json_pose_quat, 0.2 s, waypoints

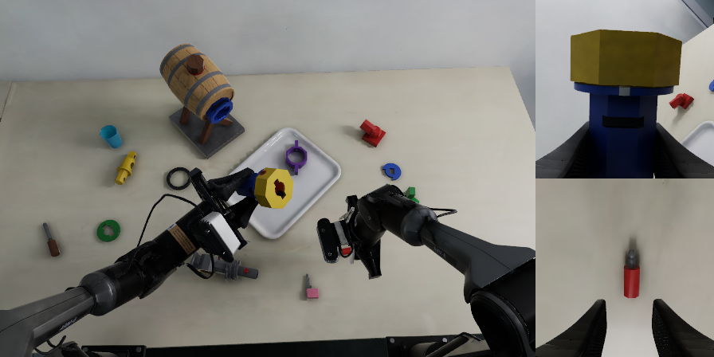R 232 -192 56, 0 0 -100, 99 16 0, 35. L 281 18 262, 65 -76 -1, -47 -39 -79, 41. Camera 2 -4 857, 44 -1 -90, -3 -100 0
{"right": {"position": [0.232, -0.192, 0.056], "rotation": [0.001, -0.648, -0.761, -0.001], "gripper": 0.035}, "left": {"position": [0.281, 0.018, 0.262], "rotation": [0.014, -0.448, 0.550, -0.704], "gripper": 0.041}}

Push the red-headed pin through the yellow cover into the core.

{"right": {"position": [0.234, -0.192, 0.035], "rotation": [0.000, -0.650, -0.760, -0.004], "gripper": 0.034}, "left": {"gripper": 0.028}}
